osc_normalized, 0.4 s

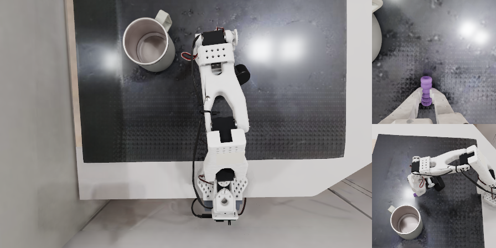R 260 15 21, 6 2 -100, 47 -88 1, 7. Camera 150 31 563, -8 8 -99, -3 -100 -8

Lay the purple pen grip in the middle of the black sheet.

[0.012, 0.002, -0.004, 0.001, -0.008, 0.000, 0.62]
